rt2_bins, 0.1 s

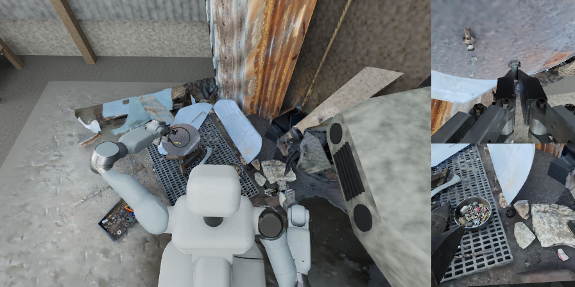R 300 -338 358, 78 20 -58, 25 -97 0, 101. L 668 265 352, 55 -25 -80, 42 91 1, 6. Camera -199 -7 1617, 52 0 -86, 1 -100 0

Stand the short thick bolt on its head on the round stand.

0 128 128 128 128 128 128 0 130 129 125 124 122 112 255
